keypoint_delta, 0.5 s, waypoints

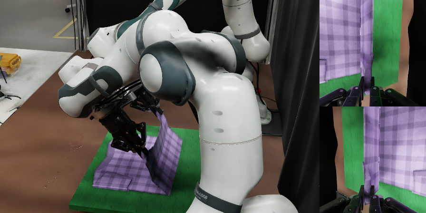R -7 718 1276, 61 79 -8, -78 61 13, 12. L -50 719 1026, 60 79 -9, 78 -61 -12, 12. Camera 923, 0 48 88, 100 0 0

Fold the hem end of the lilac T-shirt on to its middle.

R453552506511484499533473496 L452551509513484498535474494
